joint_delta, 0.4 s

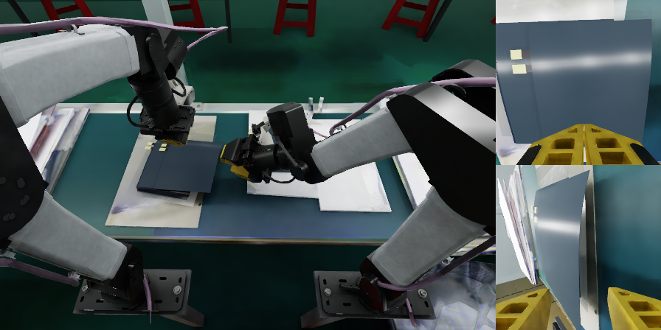R joints 33 95 33 24 -34 61, 265 53 65, 24 83 -51, -6 -51 -86, 40. L joints -13 88 69 -64 -1 -7, 285 166 123, 12 -2 -99, -11 -99 0, 0. Camera -84 -1 553, 58 2 -82, 2 -100 -1

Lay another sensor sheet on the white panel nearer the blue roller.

R521542494572534524501 L500494500497500500500
